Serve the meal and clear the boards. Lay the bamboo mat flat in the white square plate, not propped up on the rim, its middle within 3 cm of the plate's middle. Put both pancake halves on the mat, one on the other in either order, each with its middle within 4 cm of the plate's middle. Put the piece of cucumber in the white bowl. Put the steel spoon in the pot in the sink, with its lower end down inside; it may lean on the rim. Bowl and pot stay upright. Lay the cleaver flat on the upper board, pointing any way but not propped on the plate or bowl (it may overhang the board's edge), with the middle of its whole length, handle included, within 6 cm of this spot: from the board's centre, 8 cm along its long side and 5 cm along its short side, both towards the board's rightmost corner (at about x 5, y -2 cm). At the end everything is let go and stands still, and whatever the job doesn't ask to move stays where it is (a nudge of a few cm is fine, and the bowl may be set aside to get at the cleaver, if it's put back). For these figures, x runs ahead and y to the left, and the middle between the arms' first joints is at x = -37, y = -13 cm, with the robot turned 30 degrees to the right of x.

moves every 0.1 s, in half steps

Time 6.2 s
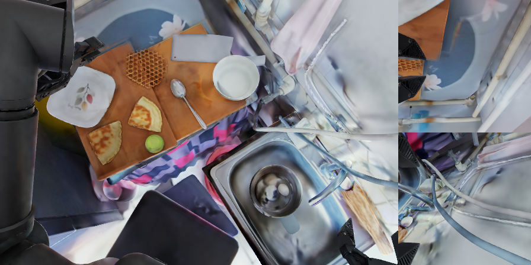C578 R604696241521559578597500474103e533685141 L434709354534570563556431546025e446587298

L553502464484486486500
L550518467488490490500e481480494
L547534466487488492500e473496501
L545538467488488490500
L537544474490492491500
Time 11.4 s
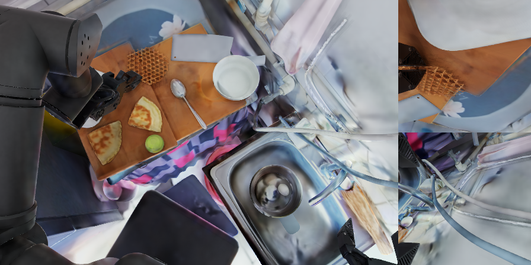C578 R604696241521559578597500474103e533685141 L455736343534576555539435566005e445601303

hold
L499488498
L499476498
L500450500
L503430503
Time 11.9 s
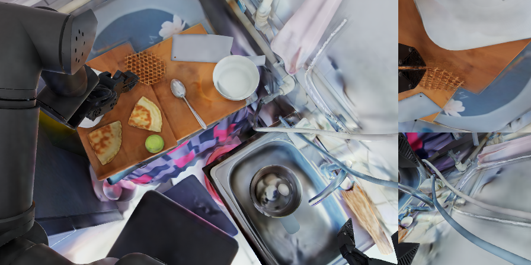C578 R604696241521559578597500474103e533685141 L454731341534578553539437567003e445595301

L504414505
L503406503
L501414504
L502424506e467430467
L505454507e468458482
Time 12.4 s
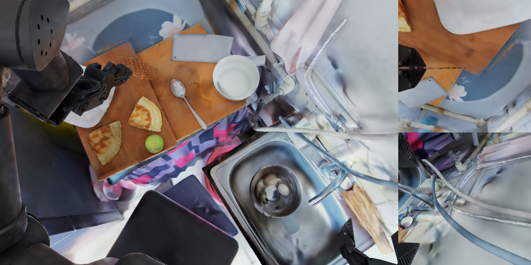C578 R604696241521559578597500474103e533685141 L453713339533578553540437567001e442579295

L508476510505498496499
L506492506
L504496505
L505496507
L505496507
L502496506
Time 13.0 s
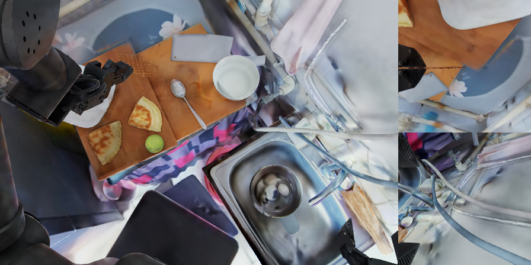C578 R604696241521559578597500474103e533685141 L454712340534577555539436566001e440577294

L501498504
hold
hold
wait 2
L480490490502492499499
L457482481502484499499
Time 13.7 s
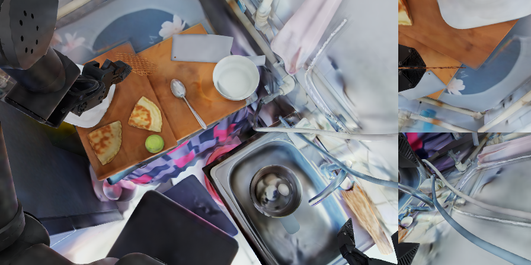C578 R604696241521559578597500474103e533685141 L451710339533576557536435566001e439576293

L440478470502476499499
L437474472504474499499e459476485
L443476472504476499499e459478485
L444480474504476499499
L438484469504474499499
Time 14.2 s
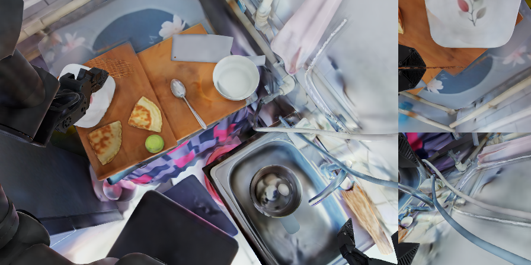C578 R604696241521559578597500474103e533685141 L436705333520573565521432570001e432572291

L436488470502476499499
L435496468502478499499
L433502469504476499499
L435508466501476497499
L443522472499480498499
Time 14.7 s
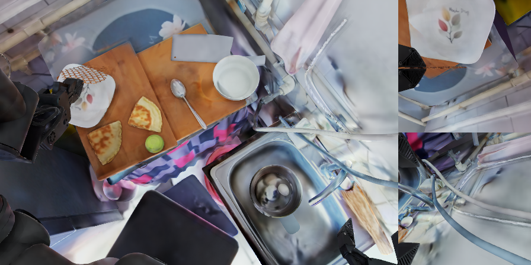C578 R604696241521559578597500474103e533685141 L422704327508571570507430571001e425573291

L448532479502482499499
L466540489500488500499
L483544495
L498528501
L499514498
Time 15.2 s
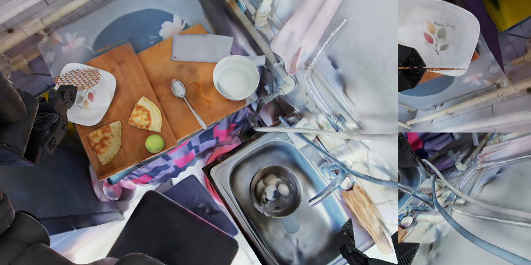C578 R604696241521559578597500474103e533685141 L415712325502571571501429571001e419582296

L502514493500500500514
L502522487500500500508
L500538477500500500510
L498544471498500501505
L497534475
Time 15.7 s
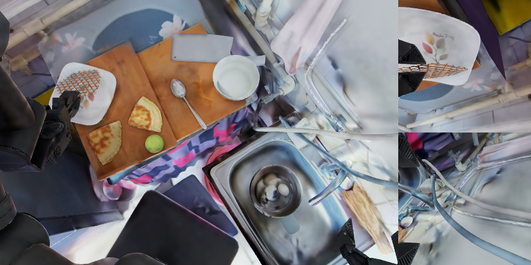C578 R604696241521559578597500474103e533685141 L415718321502570571501429570011e418590299

L498530484
L498528490
L497530486
L498524488
L498518490
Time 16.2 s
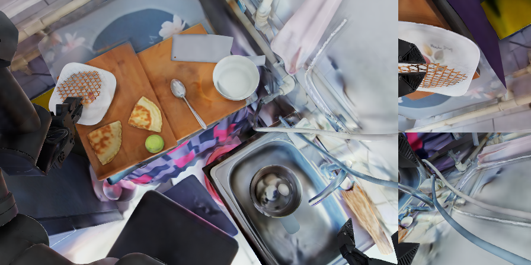C578 R604696241521559578597500474103e533685141 L415724319502570571501429570012e416597301

L500514494
L498514494
L498514494
L500514494
L501514496
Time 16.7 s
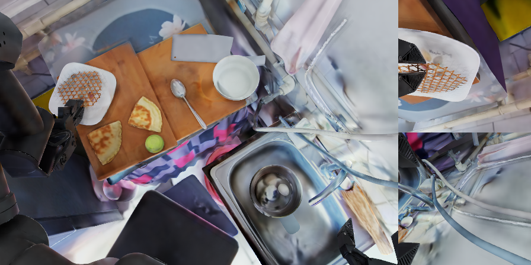C578 R604696241521559578597500474103e533685141 L415727318502570571501429570012e416600302

L499510496
L499504496
hold
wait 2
L500496487
L499492475
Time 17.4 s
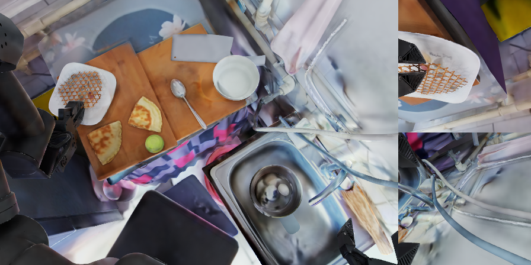C578 R604696241521559578597500474103e533685141 L415727317502570571501429570012e416600302

L500474466498500501508
L504460463497502499508
L522458479490504502538
L537466491482506502534
L561482510475510503540
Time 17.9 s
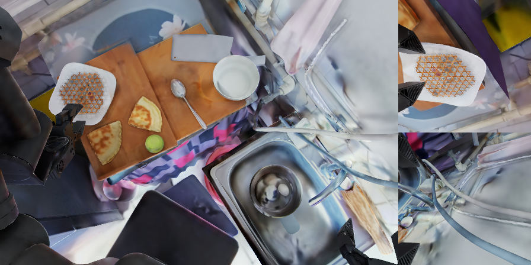C578 R604696241521559578597500474103e533685141 L419721309502579562503438579048e421590300

L569500515470512505540
L580506520469514503540
L576506522472514504538
L576508522470512505524
L579510518470512505512
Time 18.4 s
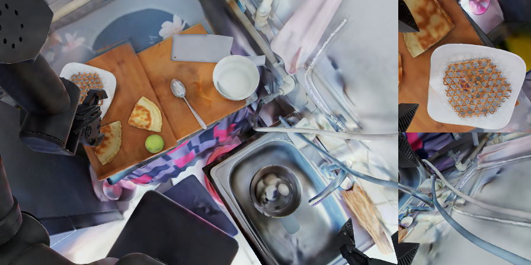C578 R604696241521559578597500474103e533685141 L437725310503594534513466593101e436579295

L551502518484508502500
L548504517484510502500
L558512507470510505500e550500492
L548506515482508502500e543502495
L543508514488508502500
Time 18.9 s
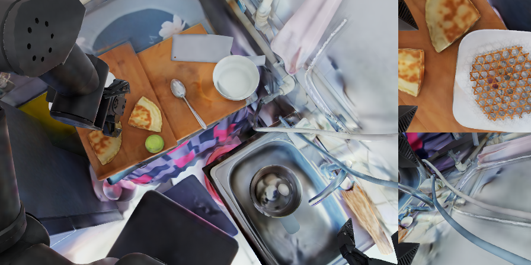C578 R604696241521559578597500474103e533685141 L449727312503599515520485597103e445577294

L543512501482506502500
L550510510484506502500
L537510508486506503500
L530508506490504502500
L523508504494504502500
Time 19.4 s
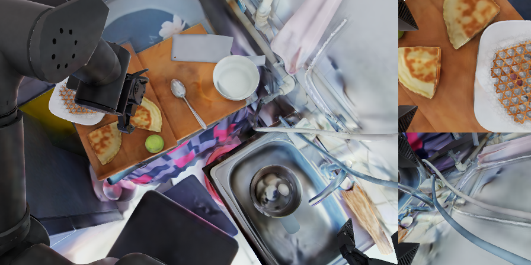C578 R604696241521559578597500474103e533685141 L458729313502600502524497597103e450580294

L518506502494502502500e528508496
L517504500494502502500e526506497
L512504504
L513504502496502501500
L513504500494502500500
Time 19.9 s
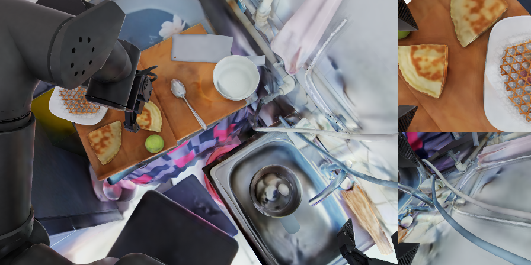C578 R604696241521559578597500474103e533685141 L462730313501600498525502597103e454582294

L513502502
L507502502
hold
Le511500496
Le511500496
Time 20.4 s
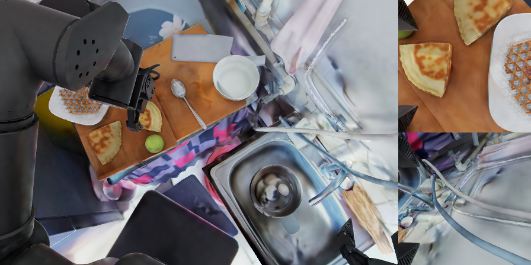C578 R604696241521559578597500474103e533685141 L463730313501600497525503597103e455583294

hold
hold
hold
L500520500
L503538501
L501554497
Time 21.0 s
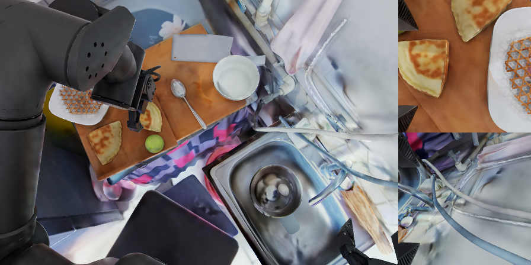C578 R604696241521559578597500474103e533685141 L463735314501600497525502597103e457587295

L503560497
L500550494
L498536494
L501518497e515518501
L502508499e516508496
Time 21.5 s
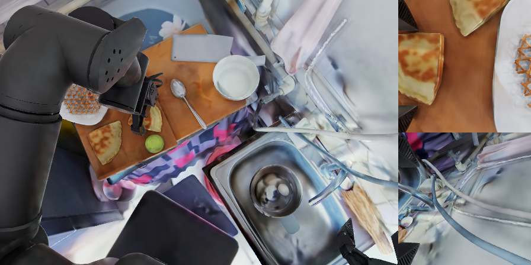C578 R604696241521559578597500474103e533685141 L464744313501600497525503597103e459595298

L498502501499500503494
L498502501498500501494
L500500500500500500494
L500500500500500500488
L500500500500500500488
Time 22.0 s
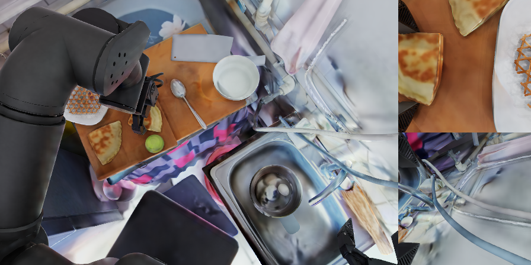C578 R604696241521559578597500474103e533685141 L463744313501600496525503597094e460595297

L501500502500500500488
L499500498500500500488
L499502496500500500488
L498500494500500500488
L497500492498500501488
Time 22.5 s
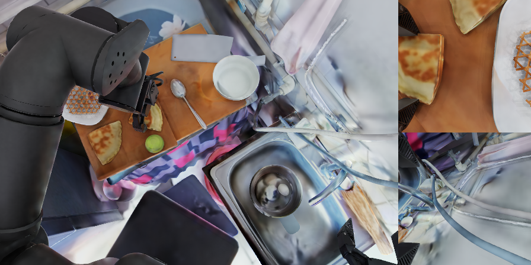C578 R604696241521559578597500474103e533685141 L464743314501600498525502597087e460594297

L497502492498500501488
L497502492498500501488
L497504491498500501494
L497504491496500501494
L497500491496500501494
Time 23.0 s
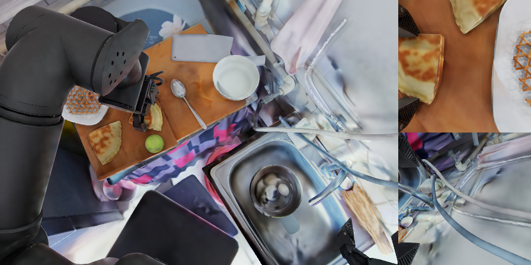C578 R604696241521559578597500474103e533685141 L464743315501600497525502597085e460593297

L497496491498500501504
L480472497
L462450507
L449436523500504500500
L443434525500510500500
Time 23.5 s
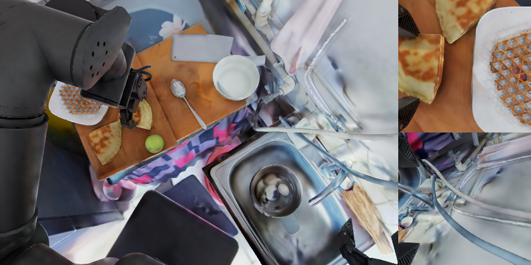C578 R604696241521559578597500474103e533685141 L455734315500600495529504596085e455587296

L442452527502522499500
L445470524501532497500
L440484522502536499500e449488506
L432490524502536499500e446494509
L432494524499534498500
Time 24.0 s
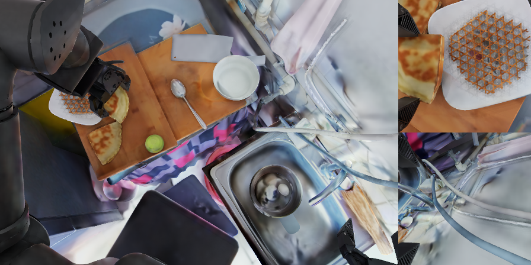C578 R604696241521559578597500474103e533685141 L440728320499600496557504582085e445582296

L429498526500534500500
L450500520500522500500
L449504516500520500500e465508508
L438506518500530500500e461514510
L450506514500520500500
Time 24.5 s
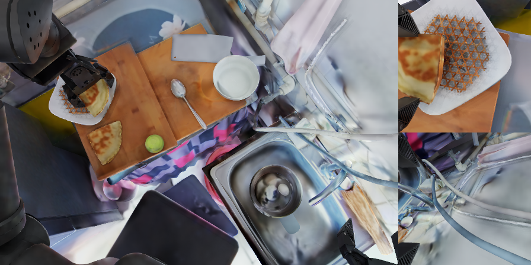C578 R604696241521559578597500474103e533685141 L426728325498600497576503565085e437584298

L454520514500514500500
L452534515500516500500
L452532509499512503500
L473530501
L484530504500504500500
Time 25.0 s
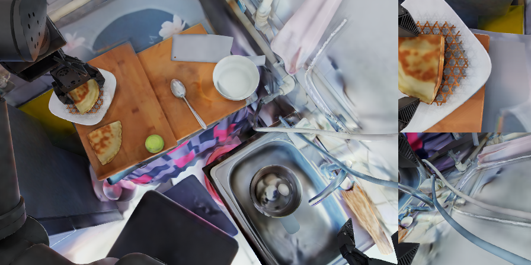C578 R604696241521559578597500474103e533685141 L417735328498600497582503557085e433590301

L490522502
L493512498
L500504500
hold
hold
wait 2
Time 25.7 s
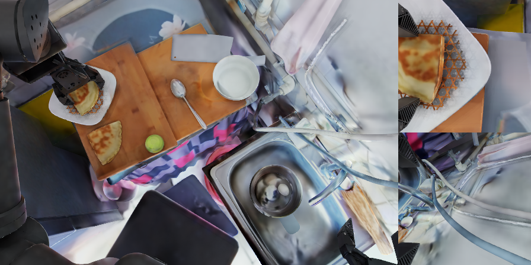C578 R604696241521559578597500474103e533685141 L417737327498600497583503556085e432592302

L499496503500500500516
L499490503500500500516
L500464500500500500516
L500440500500500500508
L502454506
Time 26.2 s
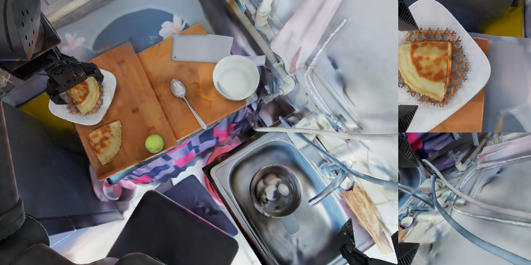C578 R604696241521559578597500474103e533685141 L416730327498600497583503556103e432588300

L501480508
hold
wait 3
L510500480
L522502460500502500500
L531502444500504500500
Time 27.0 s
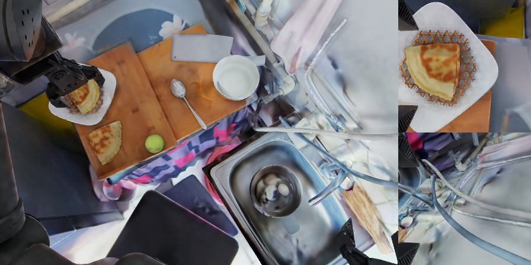C578 R604696241521559578597500474103e533685141 L419729322498600497583503555103e435585298

L537500438
L533500444500504500500
L533500444499506498500
L535500438
L533500439500504500500
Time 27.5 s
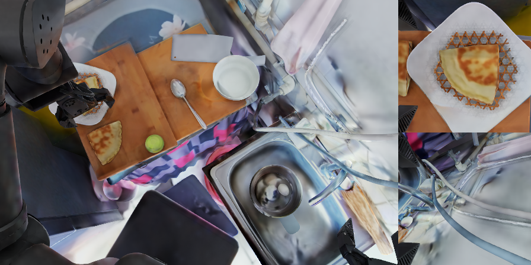C578 R604696241521559578597500474103e533685141 L426730308498600497585503552103e441581296

L533502444e498488494
L529502451500504500500e486490497
L531502455
L523500464
L515500476
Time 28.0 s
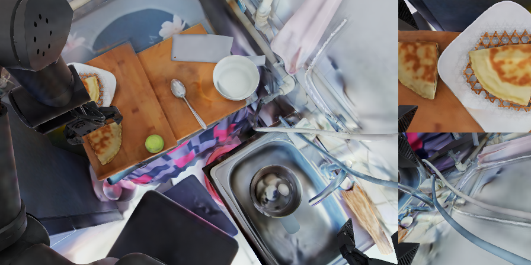C578 R604696241521559578597500474103e533685141 L432730297498600497586503551103e442579295

L513500483500502500500e487498500
L512500485e484498502
L513502483
L510502486
L509502488
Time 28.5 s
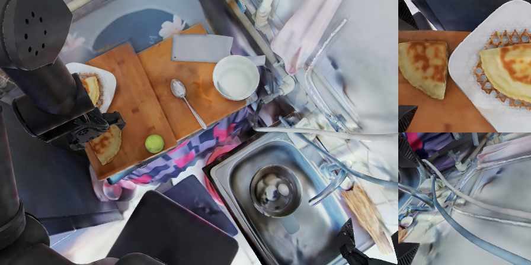C578 R604696241521559578597500474103e533685141 L434730293497600497587503550103e441579295

L508502487
L508502487
L505502490e488502502
L503500497e486500503
hold
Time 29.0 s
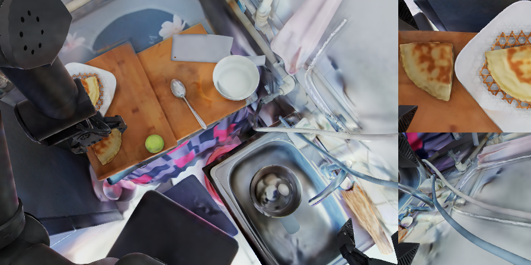C578 R604696241521559578597500474103e533685141 L435730291497600497587504550103e440580296

hold
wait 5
L499520498500504500500
L501540496500506500500
L498556488497506499500
L497562486497506499500
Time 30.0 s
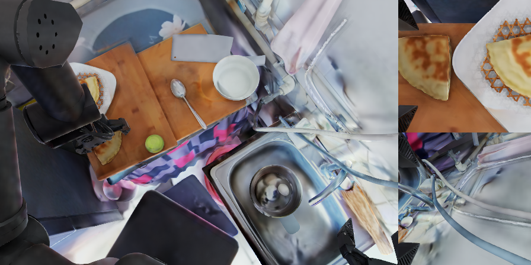C578 R604696241521559578597500474103e533685141 L436737291498600498589502546103e441586299

L494550489
L497536491
L498520494e519522506
L499510496e522512501
L497504497499500503494
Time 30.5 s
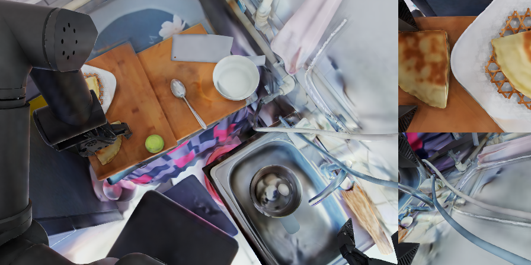C578 R604696241521559578597500474103e533685141 L436743290499600497589502546103e444594301

L496502499499500503494
L497502499500500500494
L500500500500500500488
L497500499500500500488
L500500500500500500488
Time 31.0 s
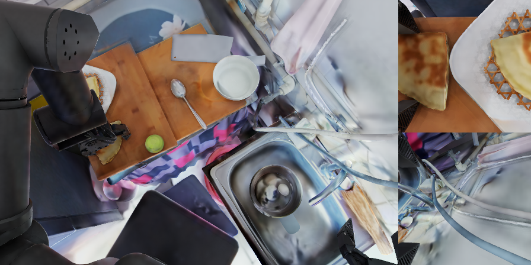C578 R604696241521559578597500474103e533685141 L435743290498600497589503546092e444594301

L497502499500500500488
L497502499500500500494
L497502499499500503494
L497494499499500503488
L497490497500500500494
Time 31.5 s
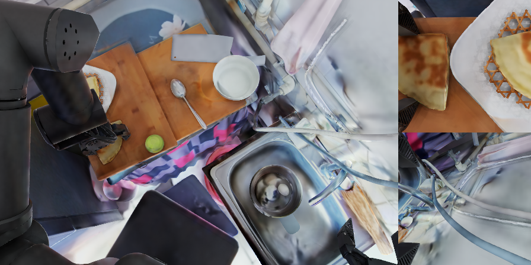C578 R604696241521559578597500474103e533685141 L435743290498600497589503546087e444592300

L497470497500500500494
L500450500500500500488
L501426508502500499494
L500412513502500499488
L488428538502498499488
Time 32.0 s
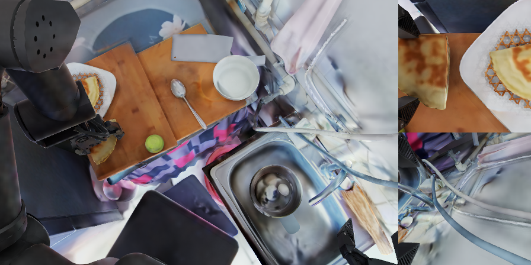C578 R604696241521559578597500474103e533685141 L434728289498600495589504546083e442579295

L478450563504496499494e452448473
L479474552504496501494e455474487
L482492549504494499494
L475500556501492497504
L464502570502492499500
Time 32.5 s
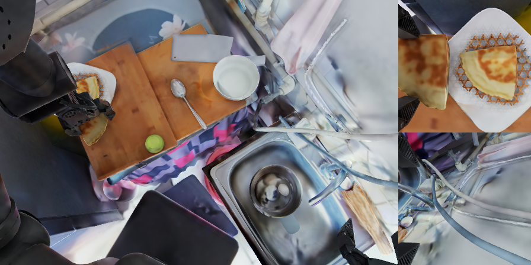C578 R604696241521559578597500474103e533685141 L428724303498600497587503549083e434574293

L473502548
L475506547500494500500
L470512553500492500500
L461514569502492499500
L476510539
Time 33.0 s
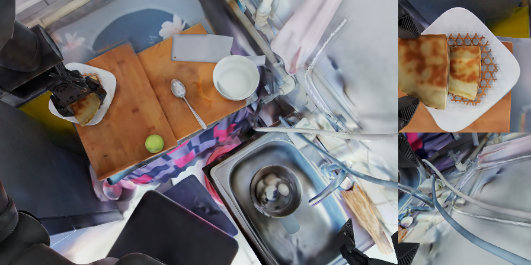C578 R604696241521559578597500474103e533685141 L421725316498600497585503553083e428579295

L477518536500494500500
L476528540
L475530543500496500500
L485530523
L493530511
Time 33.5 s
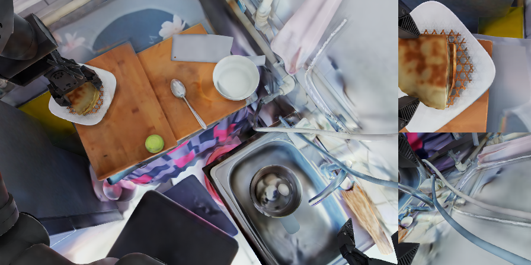C578 R604696241521559578597500474103e533685141 L417730325498600497583503556083e424585298

L496522501
L497512499
L499504498500498500507
hold
hold
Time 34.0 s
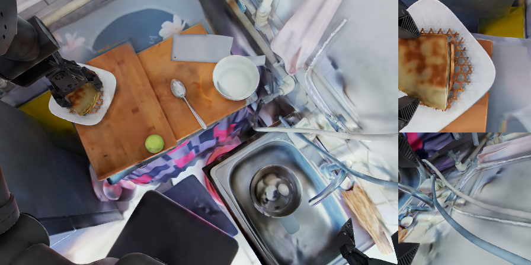C578 R604696241521559578597500474103e533685141 L416733325498600497583503556083e424588299

hold
hold
L503496501500500500518
L502490499500500500518
L501464502500500500517
L499442503500500500509
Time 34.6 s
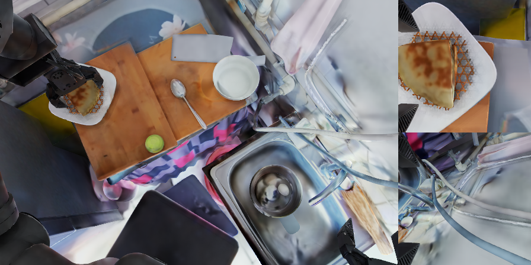C578 R604696241521559578597500474103e533685141 L416729324498600496583504556101e424585298

L501456508e514466484
L502480506e515486495
hold
hold
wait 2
L500502506502502499500e503502501
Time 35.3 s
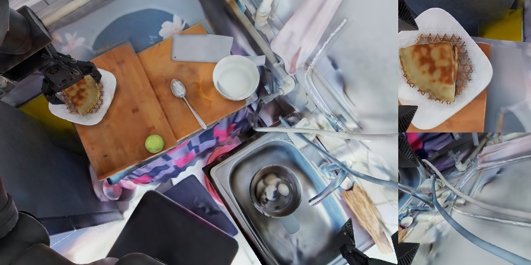C578 R604696241521559578597500474103e533685141 L417725325498600497583503556103e426582297

L504502528507506495500e506510506
L507504559512512491500e514518510
L512502585515516488500e523528515
L518502598519522487500e528536518
L527500603520528484500e531542521
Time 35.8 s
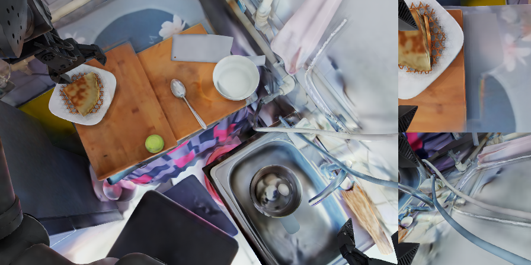C578 R604696241521559578597500474103e533685141 L422725343511599509589486544103e430587300

L538498595517530483500e533550520
L546494587513532483500e535554519
L556494571510536481500e534558518
L559494557508536482500e533558514
L560496536503532484500e529556511
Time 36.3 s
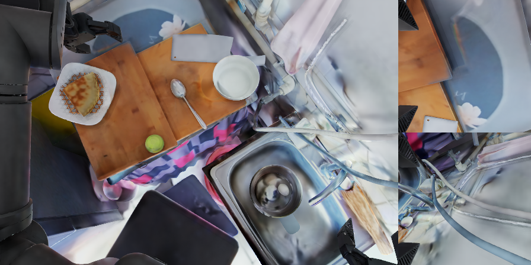C578 R604696241521559578597500474103e533685141 L435723361532594514593466517103e437599303

L558498524500528487500e524552508
L551500511498524490500e519544506
L539500503499520492500e516534503
L522502501499512496500e509522501
L506504500e503512501
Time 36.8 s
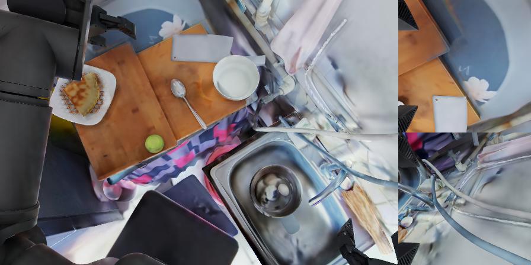C578 R604696241521559578597500474103e533685141 L447722364543590506590457500103e442608305

hold
hold
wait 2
Le525516497
Le547532496
L493504498e559548492
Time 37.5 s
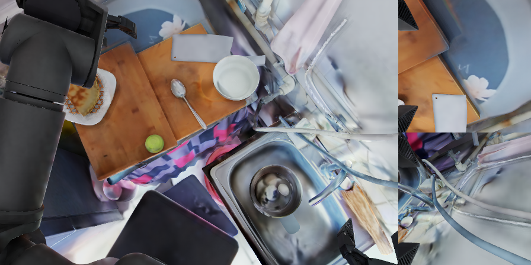C578 R604696241521559578597500474103e533685141 L448722365543590506590457500103e447612304

L495504498e556556490
Le553566487
L510498503e551574484
L512496504e546584479
L516496503e536590476
